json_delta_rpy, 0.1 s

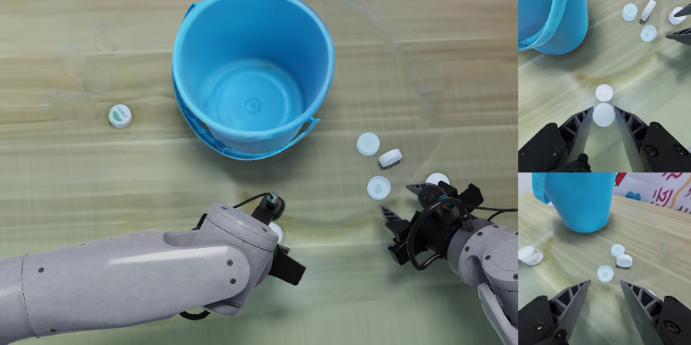R 323 -204 48, 61 35 -71, 50 -86 0, 44. L 274 -4 66, 22 -15 -97, -57 -82 0, 32. Camera 100 15 1097, 26 -3 -97, -12 -99 0

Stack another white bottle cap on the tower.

{"right": {"position": {"x": 3.8, "y": 1.9, "z": -5.0}, "grip": 0.57}, "left": {"position": {"x": 6.3, "y": -4.9, "z": -1.9}, "grip": 0.32}}
